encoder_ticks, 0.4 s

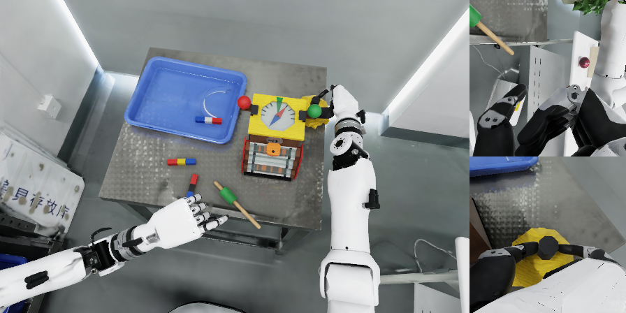R joints -68 -6 17 -35 34 18 17, 742 -165 84, 43 61 -66, 89 -43 18, 22, tips -5 114 211, -5 154 203, -15 117 145, -33 120 143, -51 125 142. L joints -28 50 -51 -126 -57 5 21, 349 16 162, 11 -84 -53, 5 -53 84, 44, tips 86 93 178, 88 166 183, 74 120 126, 90 120 117, 107 125 111. Camera 220 -48 799, 40 9 -91, 21 -98 0
1270,1980,2236,1650,2434,2258,2245,22,-5,114,211,-5,154,203,-15,117,145,-33,120,143,-51,125,142,1733,2620,1471,611,1396,2105,2289,44,86,93,178,88,166,183,74,120,126,90,120,117,107,125,111

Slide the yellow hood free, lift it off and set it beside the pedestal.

1274,1992,2231,1692,2428,2227,2213,38,-5,110,212,-5,158,204,-15,117,145,-33,120,143,-51,125,142,1733,2620,1471,611,1396,2105,2289,47,86,93,178,88,166,183,74,120,126,90,120,117,107,125,111
